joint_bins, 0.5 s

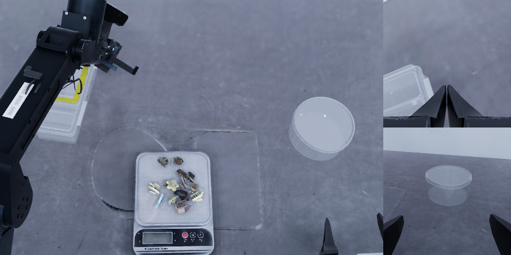R joints 0 1 1 -13 -5 -3, 238 -291 112, 97 8 -22, 9 -99 4, 88. L joints -15 135 125 -42 0 17, 592 164 96, 58 -13 -81, -46 -87 -19, 0. Camera 8 14 892, 46 -3 -89, 2 -100 4

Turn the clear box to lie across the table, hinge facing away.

128 128 128 128 128 128 255 128 168 176 122 126 128 0
